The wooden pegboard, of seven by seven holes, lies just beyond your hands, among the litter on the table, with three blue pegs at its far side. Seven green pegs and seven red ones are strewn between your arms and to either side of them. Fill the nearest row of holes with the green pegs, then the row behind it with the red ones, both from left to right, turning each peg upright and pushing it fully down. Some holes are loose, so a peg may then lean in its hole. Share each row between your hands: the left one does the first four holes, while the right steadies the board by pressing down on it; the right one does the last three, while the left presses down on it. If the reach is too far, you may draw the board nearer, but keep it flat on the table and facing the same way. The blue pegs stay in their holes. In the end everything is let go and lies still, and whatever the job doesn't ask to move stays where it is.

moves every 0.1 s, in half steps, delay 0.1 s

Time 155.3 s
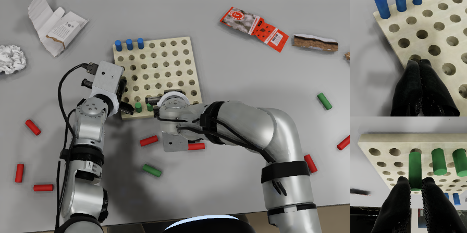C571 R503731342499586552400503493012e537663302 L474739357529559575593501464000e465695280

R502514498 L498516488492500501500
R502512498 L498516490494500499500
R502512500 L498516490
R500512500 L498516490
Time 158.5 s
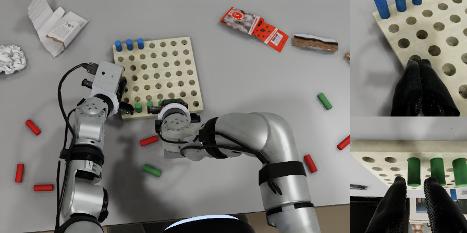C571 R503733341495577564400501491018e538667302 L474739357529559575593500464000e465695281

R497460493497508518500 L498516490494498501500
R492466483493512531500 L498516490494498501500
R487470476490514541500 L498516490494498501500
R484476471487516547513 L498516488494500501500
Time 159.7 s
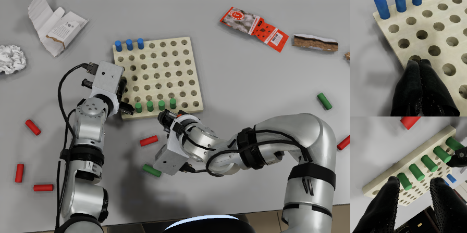C571 R500728328465580549418448526030e555671301 L474739357529559575593501464000e465695281

R483486477478524541500 L498516488492500499500
R483486477478524539500 L498516488492500499500
R481486479478524537500 L498516490494498501500
R481488479476524537500 L498516490494498501500
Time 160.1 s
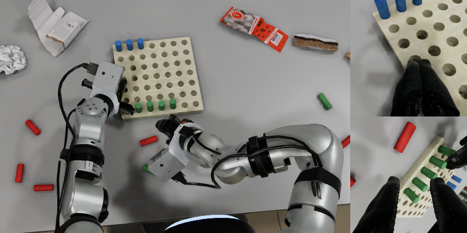C571 R498729323454578542435438544030e559677299 L474739357529559575593501464000e465695281

R483488479476526537500 L498516490494498501500
R483488477475526535500 L498516490494500499500
R485490480475526533500 L498516488494500499500
R483490479473526532500 L498516490494500501500
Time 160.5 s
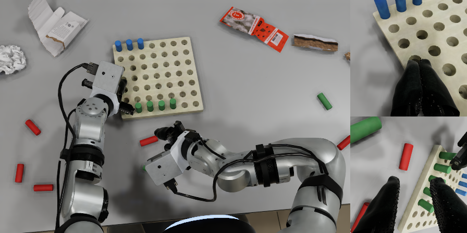C571 R497730318446575538456437563030e562684295 L474739357529559575593501464000e465695281

R481492477473526532500 L498516490494498501500
R481492477473526532500 L498516488492498501500
R483494477473526530500 L498516490492498501500
R485496478472528528500 L498516490494500499500
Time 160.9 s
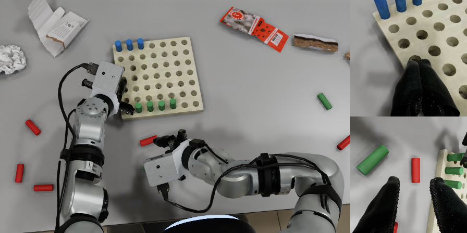C571 R495732314440572534478444580030e563691290 L474739357529560575593501464000e465695281

R485496478472528528500 L498516490494500499500
R487496480472528528500 L499514490
R489496480472526526500 L498516490494498501500
R492492489481518517500 L498516490494498501500
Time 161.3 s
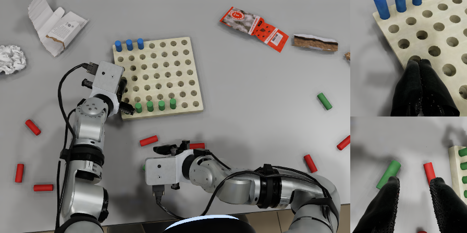C571 R494734309435569532500458591030e564698284 L474739357529559575593501464000e465695281

R493494491481518517500e495526469 L498516490494498501500
R494496489479520519500 L498516488492500501500
R494494489483516518500 L498516488494500501500
R498492500484520516500 L498516490494498501500
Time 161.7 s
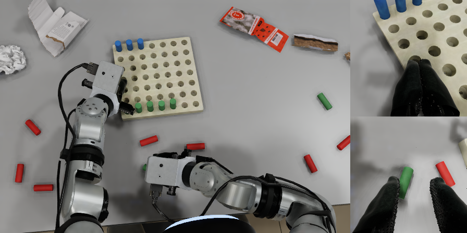C571 R493736306432567531515472595030e563703277 L474739357529559575593501464000e465695281

R499496494477524519500 L498516490494498499500
R499498490468528522500 L498516490494498499500
R503498492468530522500 L498516490494498499500
R503496494475526517500 L498516490494500501500
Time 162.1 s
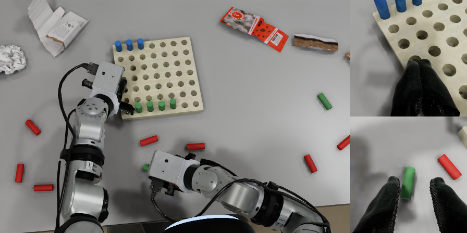C571 R493737306431565532531487594030e562707272 L474739357529559575593501464000e465695280

R503496494482520513500 L498516490494500501500
R501494496491510509500 L498516490494500501500
R497492493495502507500 L498514490494498499500
R493490493 L498514490494498499500
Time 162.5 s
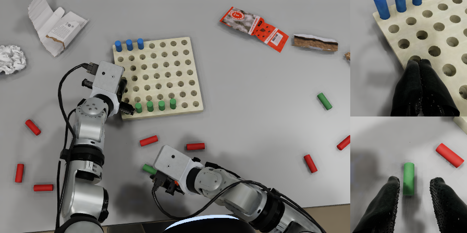C571 R495738306431564534543498590030e561709267 L474739357529559575593501464000e465695281

R493490493 L498514490494498499500
R493490493 L498516490494498501500
R493492493 L498516490494498501500
R493492493 L498516490494500501500
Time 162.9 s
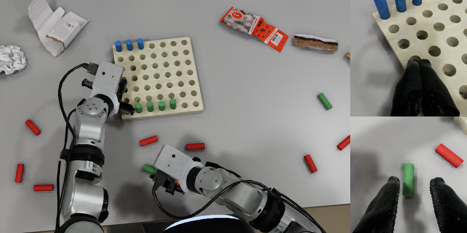C571 R494737306431564534543499590030e561709267 L474739357529559575593501464000e465695280

R495494495 L498516488492500499500
R496496497 L498516490494500499500
L498514490494498499500
L498516490494498501500
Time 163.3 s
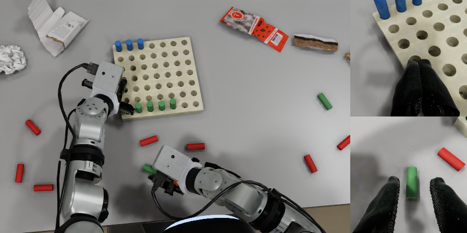C571 R494736305430563533542500591030e561709267 L474739357529559575593501464000e465695281

L498516490494498501500
R500510498 L498516490494498501500
R500518498 L498516490494500499500
R502524498 L498516488492500499500
